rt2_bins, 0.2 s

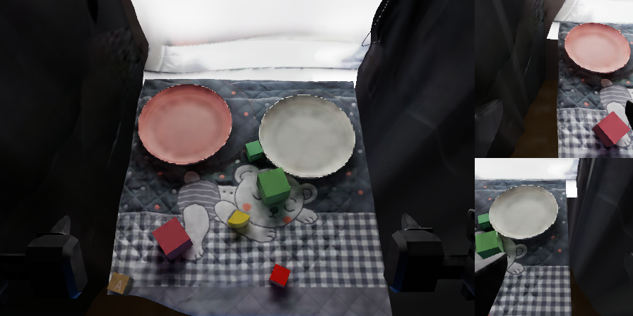R 353 -243 281, 76 2 -65, 1 -100 -2, 86. L 346 244 288, 77 -2 -64, -1 -100 3, 86. Camera 231 0 702, 44 0 -90, 0 -100 0

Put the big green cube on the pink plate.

0 128 128 128 128 128 128 0 131 121 125 129 129 122 0
